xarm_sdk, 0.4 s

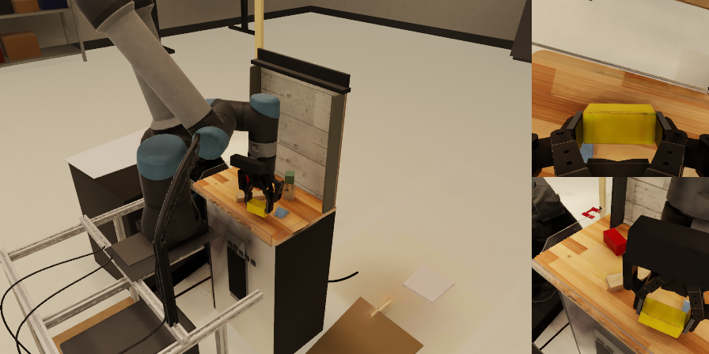R 221 -90 47, -12 -3 -99, -26 97 0, 57. Camera -397 -818 713, 57 64 -52, 75 -66 0
arm.set_servo_cartesian([221.3, -90.4, 47.2, -179.8, -7.0, -165.2])
arm.set_gripper_position(570)

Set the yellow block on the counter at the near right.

arm.set_servo_cartesian([220.3, -89.6, 41.6, -179.9, -7.0, -165.2])
arm.set_gripper_position(169)
